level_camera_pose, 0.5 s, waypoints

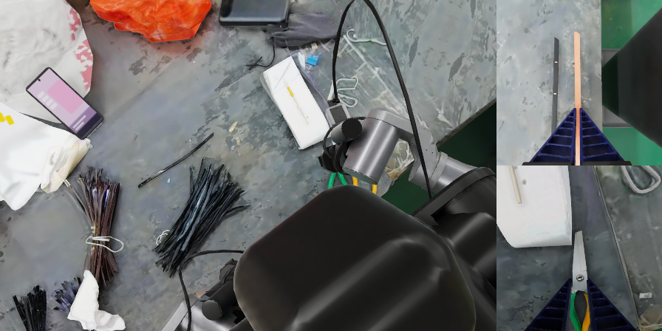R 210 1153 218, -6 98 16, 94 0 33, 23. L 23 1159 -42, 37 88 30, 61 0 -79, 7. Camera 1173, 0 99 17, 100 0 0
R553788305494598516594500533023 L506790240537588530561500421007

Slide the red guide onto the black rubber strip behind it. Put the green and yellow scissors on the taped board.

R553788305494598516594500533000 L505787240537588529561500421004
